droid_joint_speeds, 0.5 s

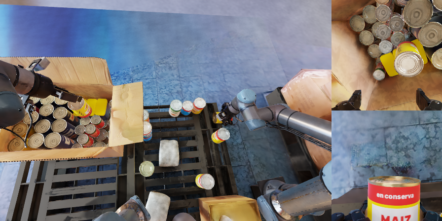R joints 95 -72 120 -137 -90 -75, 480 -275 179, -1 0 -100, -99 17 0, 74. L joints -60 -92 -86 -91 67 65, 563 497 528, 21 -34 -92, 59 79 -16, 87. Camera 208 215 1102, 38 -13 -92, -17 -98 7

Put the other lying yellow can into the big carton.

[0.09, -0.29, -0.23, 0.43, 0.21, 0.15, 0.62, 0.05, -0.04, 0.29, -1.06, -0.52, 0.63, 0.00]
